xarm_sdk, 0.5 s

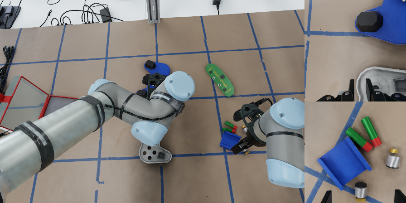R 338 -313 47, 0 0 -100, 46 -89 0, 87. L 464 54 81, 14 38 -91, 10 -92 -37, 20. Camera 171 -12 823, 42 4 -91, -3 -100 -6
right.set_servo_cartesian([337.9, -313.3, 47.0, 179.8, 0.0, 27.2])
right.set_gripper_position(848)
left.set_servo_cartesian([464.3, 53.9, 81.1, -157.8, -9.6, 2.4])
left.set_gripper_position(195)

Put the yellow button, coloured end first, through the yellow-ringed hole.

right.set_servo_cartesian([337.8, -313.3, 47.2, 179.8, 0.1, 27.3])
left.set_servo_cartesian([530.0, 186.4, 40.1, -163.2, -26.8, 21.0])
left.set_gripper_position(198)
